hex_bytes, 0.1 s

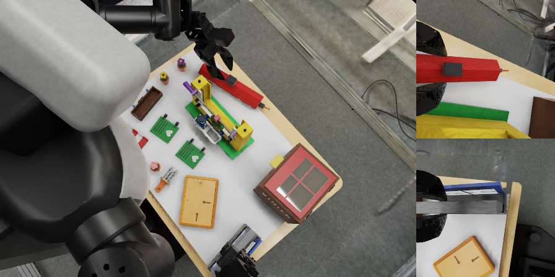R 78 964 -93, 7 99 10, -73 -2 68, 21. L 66 1049 512, 48 82 -32, -56 0 -83, 41. Camera 1142, 0 97 25, 100 0 0

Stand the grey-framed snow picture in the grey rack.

80880680E800800800FFF8008008008008008008CB
